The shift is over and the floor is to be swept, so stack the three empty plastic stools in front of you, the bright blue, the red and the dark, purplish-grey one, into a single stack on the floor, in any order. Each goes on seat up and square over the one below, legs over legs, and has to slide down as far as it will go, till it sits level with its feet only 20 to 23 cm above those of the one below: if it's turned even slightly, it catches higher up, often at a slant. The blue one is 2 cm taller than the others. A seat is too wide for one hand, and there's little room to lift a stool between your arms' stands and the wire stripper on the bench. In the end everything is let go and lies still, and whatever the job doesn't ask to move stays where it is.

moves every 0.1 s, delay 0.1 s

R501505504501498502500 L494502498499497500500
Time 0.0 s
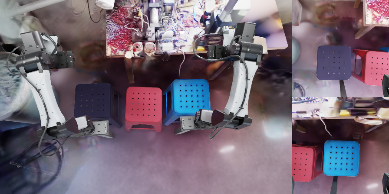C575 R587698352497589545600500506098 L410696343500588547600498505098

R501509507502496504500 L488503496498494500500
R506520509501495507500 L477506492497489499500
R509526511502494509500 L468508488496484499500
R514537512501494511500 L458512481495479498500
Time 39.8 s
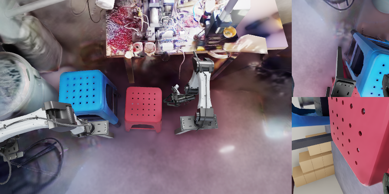C575 R540830325408536484537593499098 L365718252488599497470499595098

R499508501
R497515502500500501500
R496527502
R495534503500500502500
R494540503500500503500
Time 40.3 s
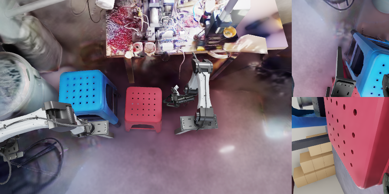C575 R539839325408535484535593497098 L365718252488599497470499595098

R493544504
R492541505501500503500
R491536507502500503500
R486525509503501505500
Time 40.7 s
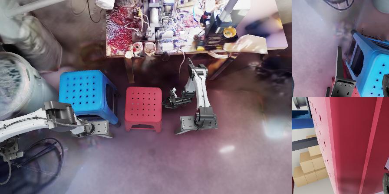C575 R537853325407532483533594497098 L365718252488599497470499595098

R481516510504501507500
R478509507503500507500
R478506507504500506500
R481505509504501505500
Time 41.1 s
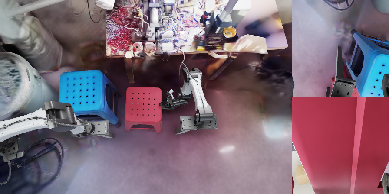C575 R532857324406528482529596497098 L365718252488599497470499595098

R483504510504501504500
R484503509504501503500
R485501508504501502500
R486499507504501502500
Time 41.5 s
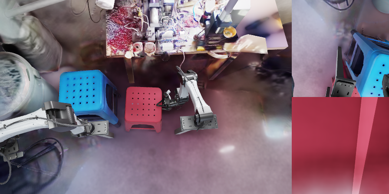C575 R527859323405526482527596496098 L365718252488599497470499595098

R488498506504501502500
R490497506504501502500
R492496506504501502500
R494497505504500502500
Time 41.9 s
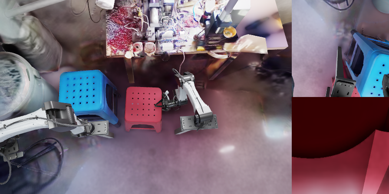C575 R525859322405526482527596494098 L365718252488599497470499595098

R495498504505499502500
R495498503505499501500
R496498503505499501500
R496498503505499501460
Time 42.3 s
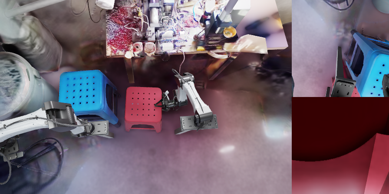C575 R525858322405525483527596494098 L365718252488599497470499595098

R496498504506498501460
R496498504506498501460
R497502504506499499460
R497502504505499499460
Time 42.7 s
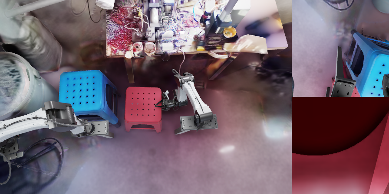C575 R524858322404523483525597494071 L365718252488599497470499595098

R497502504505499499460
R498502503504499499490
R499502503503500499490
R499502502503500499490
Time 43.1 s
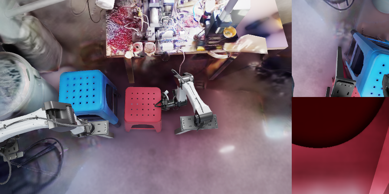C575 R524857323404523482524597496070 L365718252488599497470499595098

R500502502
R500502502
R500502501
hold
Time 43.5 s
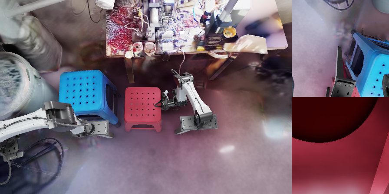C575 R524857323404523482524597498070 L365718252488599497470499595098

hold
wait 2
R498490504501500501490
R495478508502499504490
R493467509502498506490
